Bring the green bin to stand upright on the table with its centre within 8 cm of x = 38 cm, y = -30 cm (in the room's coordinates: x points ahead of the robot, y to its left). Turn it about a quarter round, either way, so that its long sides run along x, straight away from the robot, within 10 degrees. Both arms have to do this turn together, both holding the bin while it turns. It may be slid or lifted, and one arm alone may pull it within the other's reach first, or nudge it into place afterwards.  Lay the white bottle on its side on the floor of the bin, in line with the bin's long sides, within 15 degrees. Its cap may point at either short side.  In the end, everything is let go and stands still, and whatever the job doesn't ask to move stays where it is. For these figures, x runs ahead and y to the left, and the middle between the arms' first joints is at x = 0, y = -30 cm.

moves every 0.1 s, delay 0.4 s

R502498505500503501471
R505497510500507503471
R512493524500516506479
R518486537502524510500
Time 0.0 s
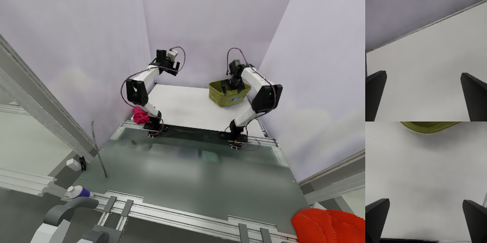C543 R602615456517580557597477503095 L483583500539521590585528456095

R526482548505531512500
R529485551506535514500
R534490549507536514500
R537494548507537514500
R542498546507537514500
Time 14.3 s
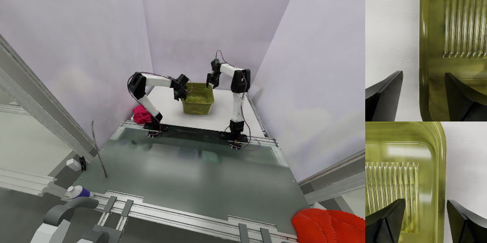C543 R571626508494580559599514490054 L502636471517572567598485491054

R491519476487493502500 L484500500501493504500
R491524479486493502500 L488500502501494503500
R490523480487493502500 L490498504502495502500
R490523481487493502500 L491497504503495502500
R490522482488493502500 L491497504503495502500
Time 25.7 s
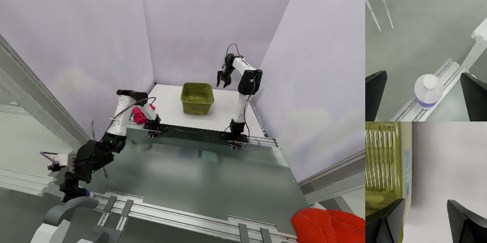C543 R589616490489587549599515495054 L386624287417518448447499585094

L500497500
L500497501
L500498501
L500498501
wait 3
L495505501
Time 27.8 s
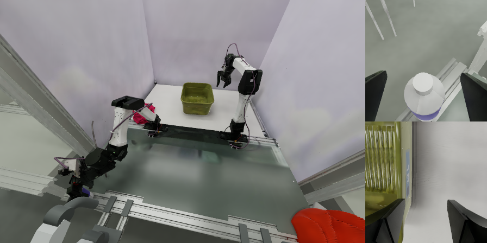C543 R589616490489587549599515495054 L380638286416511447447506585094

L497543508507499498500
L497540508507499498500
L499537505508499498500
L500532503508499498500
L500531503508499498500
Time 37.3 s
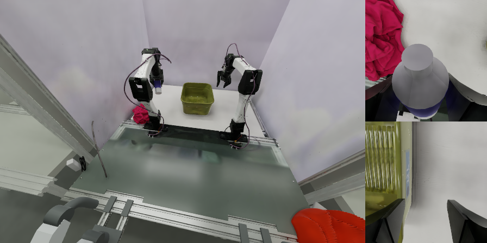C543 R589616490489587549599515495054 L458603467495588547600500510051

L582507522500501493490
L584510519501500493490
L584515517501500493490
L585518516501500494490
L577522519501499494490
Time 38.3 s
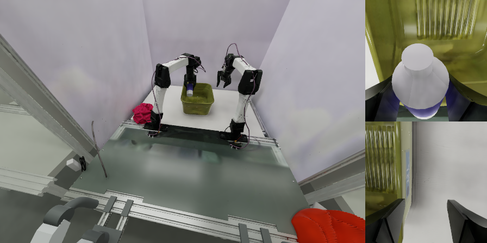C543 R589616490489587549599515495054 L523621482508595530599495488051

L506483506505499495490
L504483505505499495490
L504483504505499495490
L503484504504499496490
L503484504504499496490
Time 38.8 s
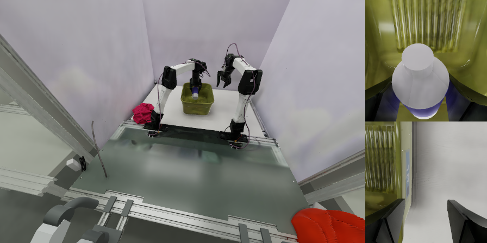C543 R589616490489587549599515495054 L533629485508595529599494490051

L502484504504500496490
L502484503504500496490
L503484503504500496490
L502484503504500496490
L502484503504500496490
L503484503504500496490
L503484504504500496490
L502484503504500496490
L502493503501500496490
L502503503498501497490
L503518502492501497490
L503532500487502498490
L501535501487502499490
L499538501486503499490
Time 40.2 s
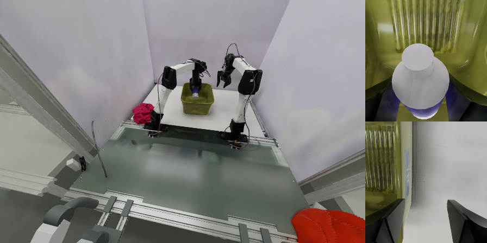C543 R589616490489587549599515495054 L533629486509595530599493491051

L500536500486503498490
L502528500487504497490
L502532499486504497490
L501534498485504498490
L500530498487503497490
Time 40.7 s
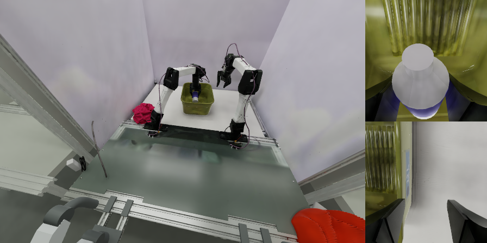C543 R589616490489587549599515495054 L533642485507598516599494492051

L500526497488503497490
L500519497489503497490
L500514496490502497490
L500511496491502497490
L500506498493502497490
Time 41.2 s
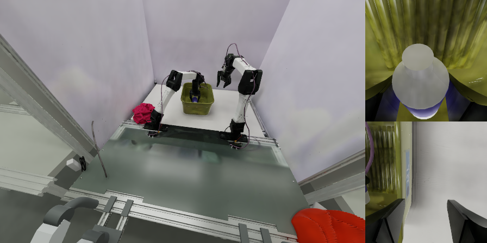C543 R589616490489587549599515495054 L534658486506600500599494491051

L501500499494502496490
L500499500495502497490
L500502500495501497490
L500504500495501498490
L499505499495501498490
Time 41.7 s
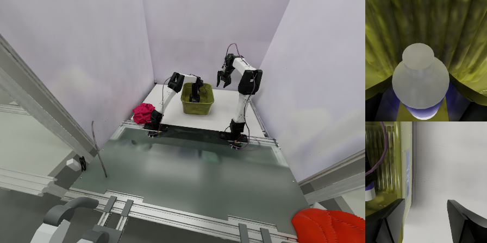C543 R589616490489587549599515495054 L534666485506599491599493490051

L499504499496501499490
L498503498496501499490
L498503498496501499490
L498503498496501499490
L498503498496501500490
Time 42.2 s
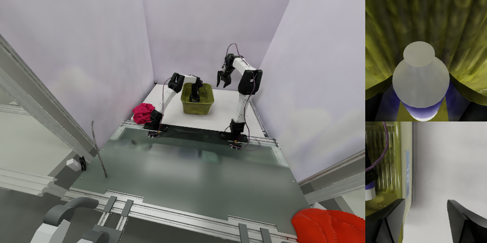C543 R589616490489587549599515495054 L534668485507599488599491490051

L498503498496501500490
L498503498497501500490
L498503498497501499490
L498503498497501499490
L498503498497501500490
L498503498
L498503498
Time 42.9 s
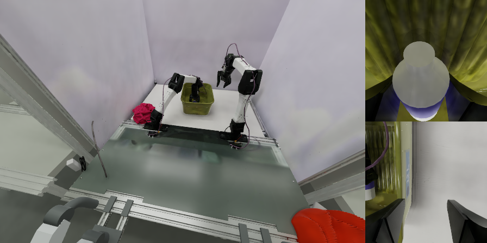C543 R589616490489587549599515495054 L534668485507599487599491490051

L498503498
L498503499
L498503499497501500520
L498503498497501499520
L498503498498500499519
L498501499
L496502499
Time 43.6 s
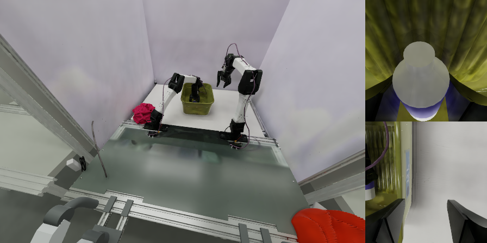C543 R589616490489587549599515495054 L534668485507599486599491490051

L496502499
L496502499
L496490499501500500500
L496479500504500500500
L495456500510499500500
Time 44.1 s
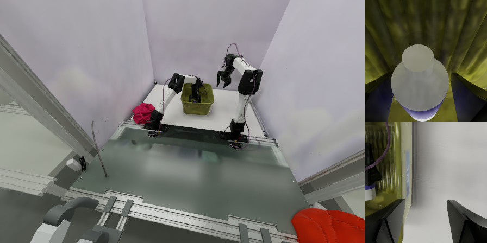C543 R589616490489587549599515495054 L535668485508599485599490489069

L494433500516498499500
L495412501522498497500
L496424500519498497500
L495426496518498499500
L492431495518497501500
L490425496520496501500
L491423497521496499500
L490423498520496498500
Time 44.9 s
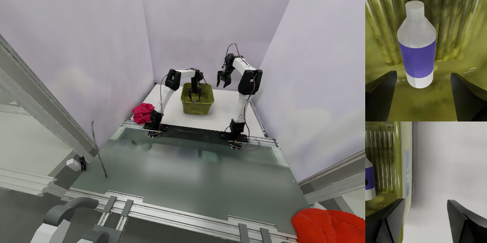C543 R589616490489587549599515495054 L535649487513599503598487488069

L490444498515496499500
L490466498509497500500
L490482497505497502500
L492486497503498501500
L493485497503498500500
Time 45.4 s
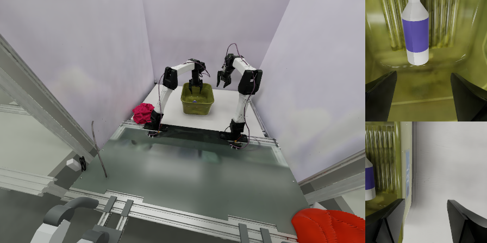C543 R589616490489587549599515495054 L534629486514597522599489488069

L495485497504499500500
L495485497504499500500
L495485497504499500500
L495485497504499500500
L495485497504499499500
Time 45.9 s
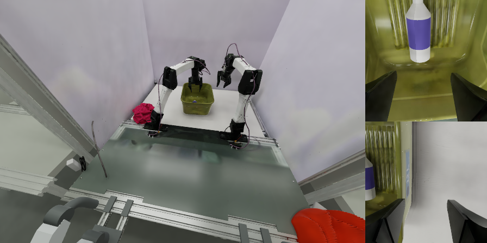C543 R589616490489587549599515495054 L533626486512596525599490489069

L495485497504499499500
L496485497503499499500
L496487497503499499500
L497488497
L497488497
L497488498
L497488497
L497488497
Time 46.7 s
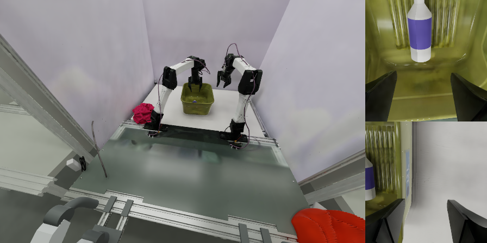C543 R589616490489587549599515495054 L533625486512596526599491489069

L497488497
L497488497
L497488497
L497489498
L497492498
L498495500
L498498500
L499498500
L499498500
L499498500
L499498500
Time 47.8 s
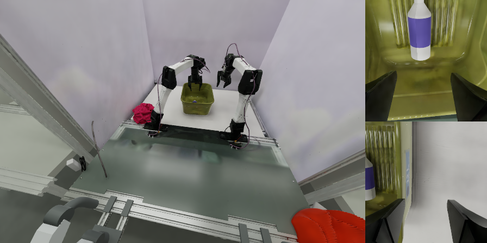C543 R589616490489587549599515495054 L532623486513595528599490489069

L499498500
L499498500
L499498500
L499498500
L499498500
L499498500
L499498500
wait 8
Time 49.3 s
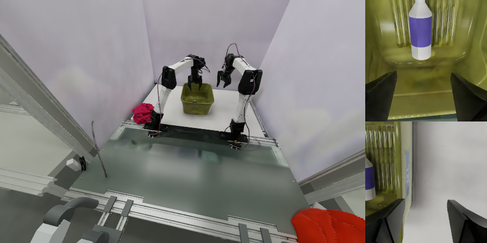C543 R589616490489587549599515495054 L532622486513595528599490489069

done
